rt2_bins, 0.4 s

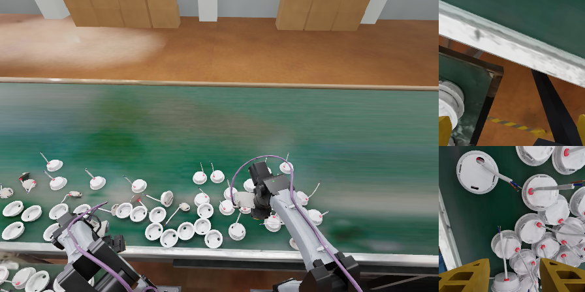R 274 -147 184, 20 4 -98, 98 -4 20, 35. L 123 410 81, 0 1 -100, 37 -93 -1, 92. Camera -72 -12 902, 68 2 -74, 3 -100 1

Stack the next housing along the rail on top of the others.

0 128 128 128 128 128 128 157 153 100 130 129 129 142 1
